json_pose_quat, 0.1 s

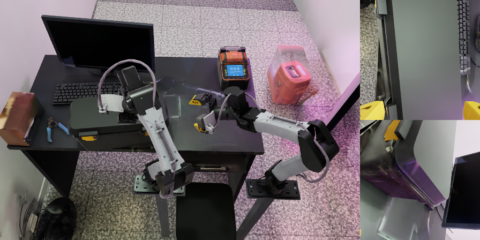R 216 96 215, 19 91 -36, 45 24 86, 93. L 145 351 332, 40 48 -78, 87 6 48, 59. Camera -464 132 1143, 57 2 -82, 4 -100 0
{"right": {"position": [0.216, 0.096, 0.215], "rotation": [0.054, -0.249, -0.787, -0.562], "gripper": 0.093}, "left": {"position": [0.145, 0.351, 0.332], "rotation": [0.004, 0.602, 0.727, 0.330], "gripper": 0.059}}

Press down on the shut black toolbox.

{"right": {"position": [0.213, 0.092, 0.214], "rotation": [0.057, -0.245, -0.788, -0.561], "gripper": 0.094}, "left": {"rotation": [0.004, 0.602, 0.727, 0.329], "gripper": 0.060}}
